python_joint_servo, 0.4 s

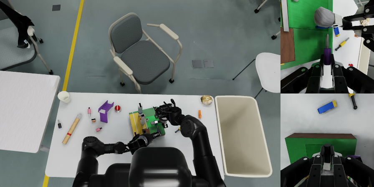R joints 87 8 -45 43 -117 15 44, 398 -89 111, 5 1 -100, -96 -29 -5, 15. L joints -43 1 -2 -82 -127 -21 -28, 316 -69 87, 44 -58 -68, 20 -68 71, 15. Camera 28 29 1372, 41 3 -91, 6 -100 0
right.servo_j([1.527, 0.140, -0.791, 0.747, -2.044, 0.256, 0.761])
right.gripper.move(0.015)
left.servo_j([-0.745, 0.016, -0.038, -1.434, -2.222, -0.359, -0.489])
left.gripper.move(0.015)

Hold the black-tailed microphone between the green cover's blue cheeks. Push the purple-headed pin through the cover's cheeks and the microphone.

right.servo_j([1.544, 0.098, -0.777, 0.854, -2.033, 0.276, 0.645])
right.gripper.move(0.000)
left.gripper.move(0.000)
